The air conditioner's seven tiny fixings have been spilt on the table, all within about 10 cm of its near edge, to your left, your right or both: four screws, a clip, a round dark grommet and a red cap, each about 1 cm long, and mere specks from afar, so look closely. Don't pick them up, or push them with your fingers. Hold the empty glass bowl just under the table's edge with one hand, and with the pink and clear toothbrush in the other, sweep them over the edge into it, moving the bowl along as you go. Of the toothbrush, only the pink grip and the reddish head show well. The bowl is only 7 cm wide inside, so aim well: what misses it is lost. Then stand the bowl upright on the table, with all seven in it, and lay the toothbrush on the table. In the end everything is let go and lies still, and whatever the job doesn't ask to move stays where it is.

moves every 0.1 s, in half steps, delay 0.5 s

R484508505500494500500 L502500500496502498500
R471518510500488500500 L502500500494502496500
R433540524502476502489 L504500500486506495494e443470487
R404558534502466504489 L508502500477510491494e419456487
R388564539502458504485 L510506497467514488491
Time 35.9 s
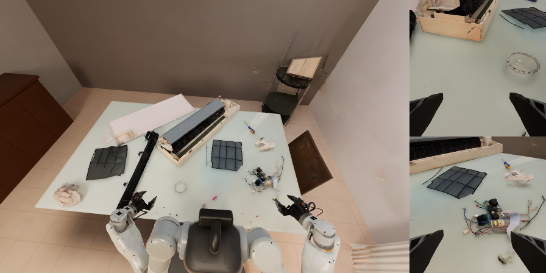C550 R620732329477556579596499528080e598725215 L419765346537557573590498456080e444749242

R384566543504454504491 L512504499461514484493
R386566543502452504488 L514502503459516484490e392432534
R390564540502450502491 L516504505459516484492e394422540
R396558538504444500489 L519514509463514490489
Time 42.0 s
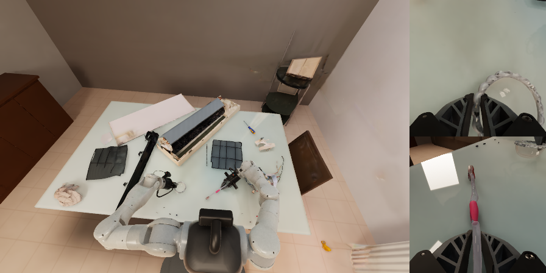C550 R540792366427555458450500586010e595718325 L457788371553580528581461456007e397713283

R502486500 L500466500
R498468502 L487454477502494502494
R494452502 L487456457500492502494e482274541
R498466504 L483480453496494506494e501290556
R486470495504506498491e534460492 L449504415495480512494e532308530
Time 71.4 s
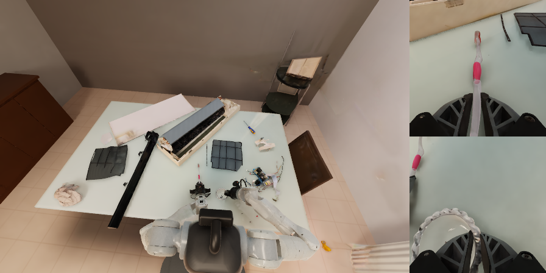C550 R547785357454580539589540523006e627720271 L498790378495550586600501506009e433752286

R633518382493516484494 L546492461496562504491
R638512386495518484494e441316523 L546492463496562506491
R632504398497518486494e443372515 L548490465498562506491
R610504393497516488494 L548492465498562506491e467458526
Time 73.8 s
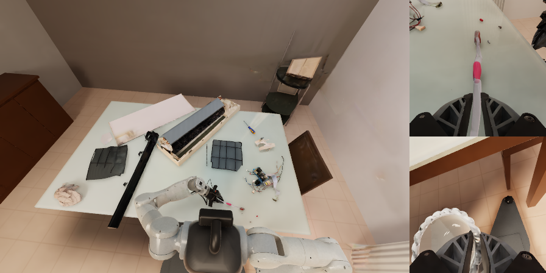C550 R573809283486581557591533476006e634697259 L540785339572565476469500405009e424731318

R500500506
hold
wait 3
R501500510 L500502498
R503500522500502500494 L500504496
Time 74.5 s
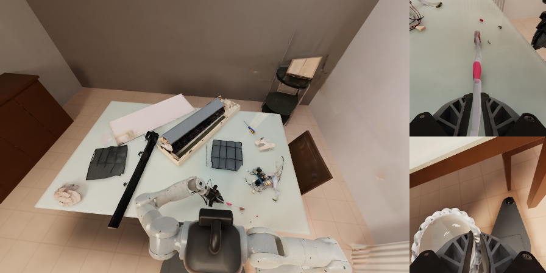C550 R573809284486581557591533476006e634698259 L540785339572565476469500405009e424731318

R502498542500506500494 L502514496500500502491
R505498556500506500494 L502524498500500504491
R503496550502506500494 L497516488
R504494538 L493506480
R499498518 L486502463
R498498508 L481502449
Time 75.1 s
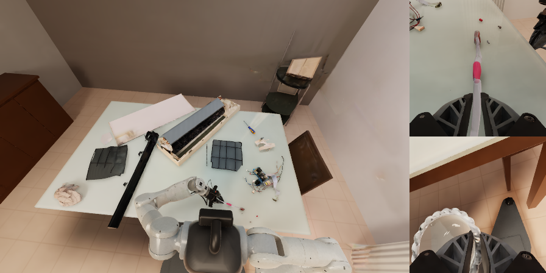C550 R574810288488582556591532473006e634698260 L540786338572565476468501405009e424731318

L481502441
L481502441500500502491
L481500443
L481500441e476504463
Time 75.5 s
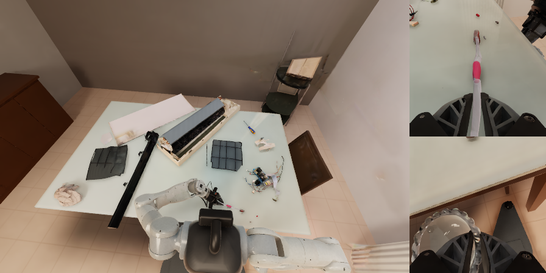C550 R574809295489581557590532471006e634697260 L539788334572566477469500405009e423731316

L481500443e478504461
L483500441
L485500455
L488500465
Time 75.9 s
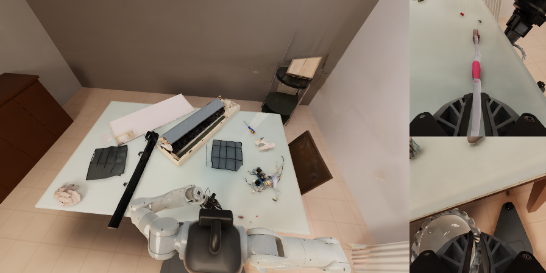C550 R574809295489581557590532471006e634697260 L536788323571566477469501405009e417731310

R508498500 L495488486
R516498499 L502474500
R542500496 L538478534
R560502495 L571488558
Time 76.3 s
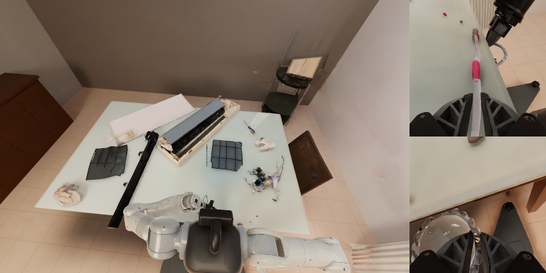C550 R574809295489581557590532471006e634697260 L532788313571566477469501405009e413730304

R570502492 L590496571
R570500492 L592500573e597544550
R554500493 L567502554e574532534
R540500496 L542500536
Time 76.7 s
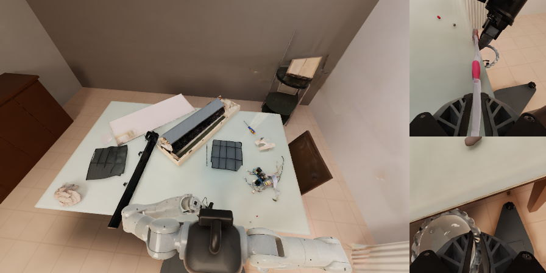C550 R577809295488581558590534471006e634694261 L534785312571567476468499405009e416731306

R518500497 L515516515500500504491
R510502497 L504526504
R504500498 L493520486
R504500498 L491508478
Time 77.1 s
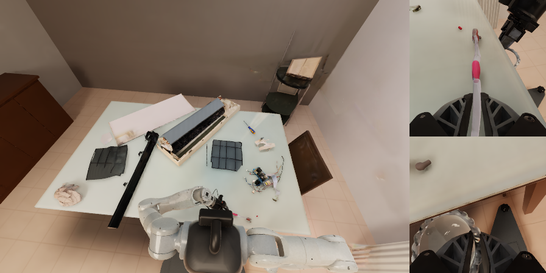C550 R587809294488581558590534471006e634688261 L550785323571566476468500405009e428738314

R504500498 L486502461
R504500498 L483500447
R504500498 L480500437
L480500439e476510459
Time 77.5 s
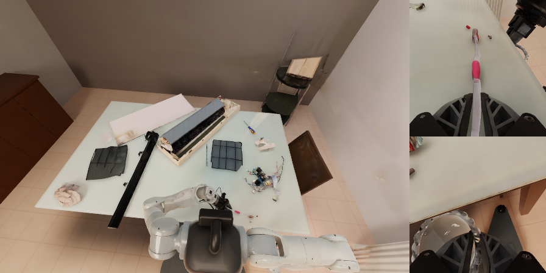C550 R590809294489581558590533471006e634687261 L553788325570567477468500405009e433740315

L483502451e482510465
L488500463
R506502498 L495486488
R510502497 L502472504
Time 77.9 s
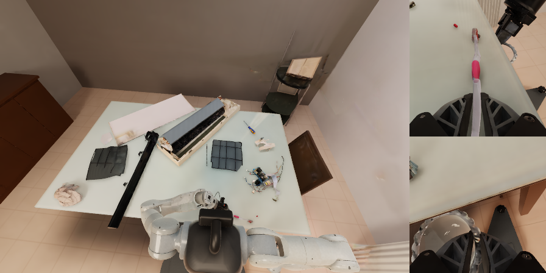C550 R590809294489581558590533471006e634686261 L551788317570567477468500405009e430740311

R522500497 L535476550
R532500496 L563488587
R540500496 L572500610
R538500496 L572502610
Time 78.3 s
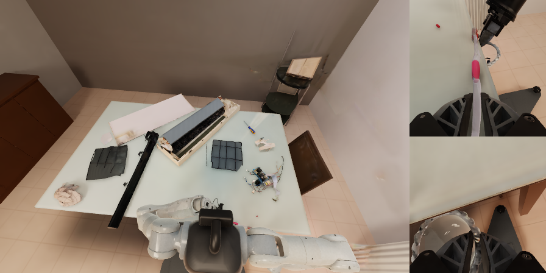C550 R591809294489581558590533471006e634686261 L548788309570567476468500405009e427742307

R528500496 L553502583e568502536
R518500499 L533500554e545502517
R508500500 L515502525
L505500512
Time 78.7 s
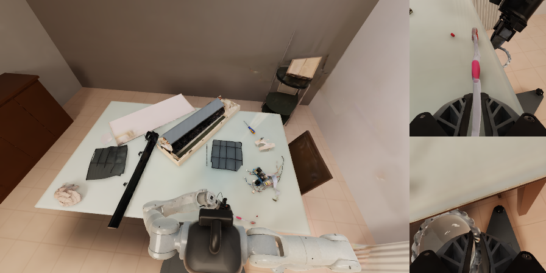C550 R596809293489581558590533471006e634684261 L558785321570567476468499405009e436743314

L498500504
hold
hold
hold
